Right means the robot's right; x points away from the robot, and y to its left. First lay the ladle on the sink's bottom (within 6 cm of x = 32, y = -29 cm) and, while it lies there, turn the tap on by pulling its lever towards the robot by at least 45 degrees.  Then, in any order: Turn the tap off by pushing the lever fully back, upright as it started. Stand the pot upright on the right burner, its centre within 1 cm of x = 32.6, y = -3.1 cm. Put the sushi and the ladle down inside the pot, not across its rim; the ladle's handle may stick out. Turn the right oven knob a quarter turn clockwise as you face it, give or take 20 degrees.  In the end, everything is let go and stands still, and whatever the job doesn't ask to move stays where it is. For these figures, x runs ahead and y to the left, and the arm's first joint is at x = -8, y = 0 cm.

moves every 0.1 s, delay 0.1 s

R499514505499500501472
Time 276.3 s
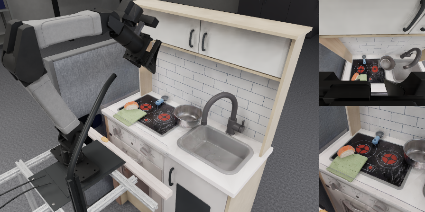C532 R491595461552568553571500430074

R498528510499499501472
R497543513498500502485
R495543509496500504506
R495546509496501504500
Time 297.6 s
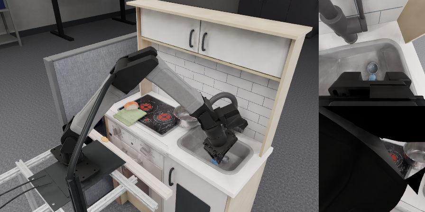C532 R554664415542586529557501418016

R507502513503496498490
R509501513504496497490
R509502513504497497490
R508501513503497497490
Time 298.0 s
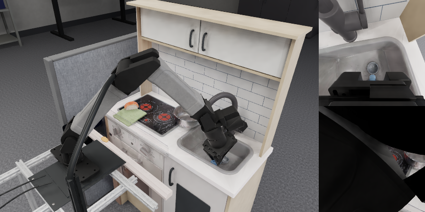C532 R554666415541586530557501418016

R507500512503497497490
R507499512503497497490
R507499511503497497490
R507499511503497497490
R507499512503497497490
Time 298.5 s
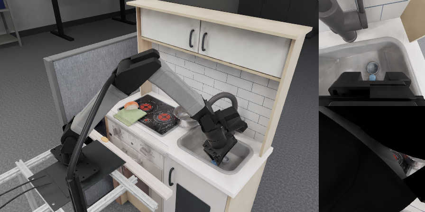C532 R554666415541586530557501418016

R506498510503497497490
R505497508502498498490
R504496504
R504495501
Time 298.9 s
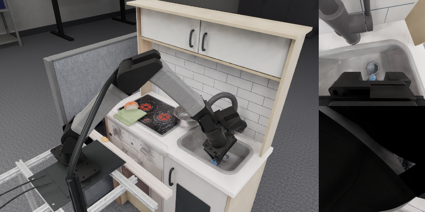C532 R555667418541585533559502419016

R503495499
R503496499
R502496498
R502496498
R502497498
R502497498
R502497499
R501497499
R501498498
R501498499
R501498499
R501498499
R501498499
R501498499
R500498499
R501498499500500499540
R501498499500500499540
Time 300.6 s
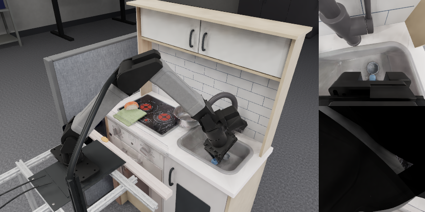C532 R556667418541585533560503420018

R500498500500500499538
R500498500500500500516
hold
hold
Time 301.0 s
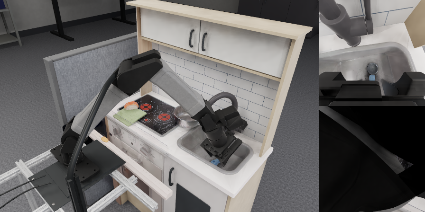C532 R556666419542584533560502420059

hold
R500479497504506503500
R501459493507513505500
R503453496512518507500
R503454499516521507500
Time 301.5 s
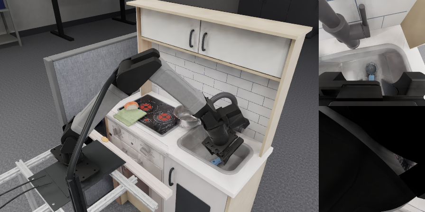C532 R557662418543584533556505417058

R500467504518522509500
R494482509520521512500
R492488512521521514500
R495487512521521514500
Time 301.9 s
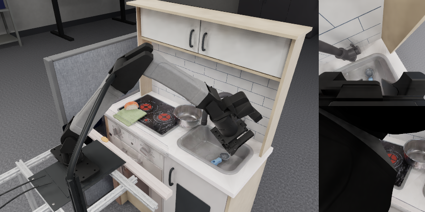C532 R562650418549579536538518409058

R499484511521522512500
R501483510522522511500
R501484510522522512500
R503482510522522511500
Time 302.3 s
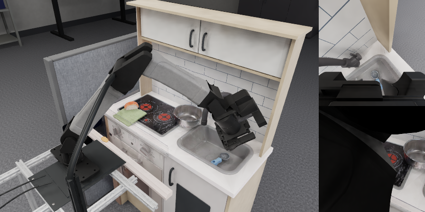C532 R563646420550577540518536408058

R506479510521522509500
R507478511521522508500
R509476510521523507500
R512473510521523506500
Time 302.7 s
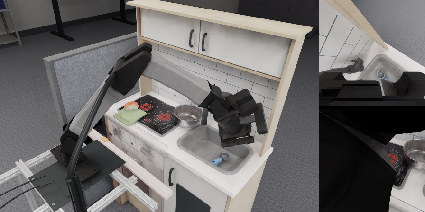C532 R564643423552574542496552415058

R512471509521523505500
R512472508521523505500
R511473507521523505500
R510475507521523506500
